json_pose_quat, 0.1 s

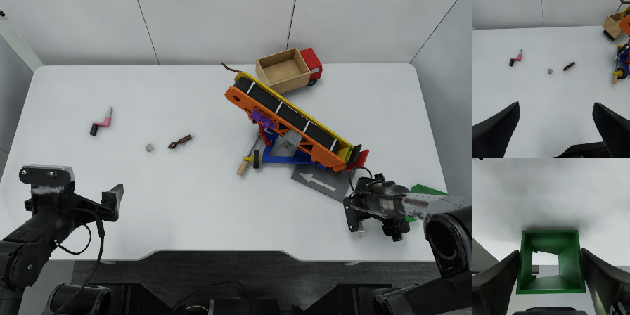R 213 -375 40, 7 -59 -80, 99 12 0, 71. L 196 272 258, 69 -11 -71, -10 -99 5, 90. Camera 2 -3 847, 40 2 -92, 1 -100 -2
{"right": {"position": [0.213, -0.375, 0.040], "rotation": [0.235, 0.629, 0.711, -0.206], "gripper": 0.071}, "left": {"position": [0.196, 0.272, 0.258], "rotation": [0.042, 0.924, -0.037, 0.377], "gripper": 0.090}}

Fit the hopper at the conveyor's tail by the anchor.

{"right": {"position": [0.213, -0.375, 0.042], "rotation": [0.233, 0.631, 0.711, -0.205], "gripper": 0.030}, "left": {"position": [0.196, 0.272, 0.259], "rotation": [0.042, 0.924, -0.037, 0.378]}}
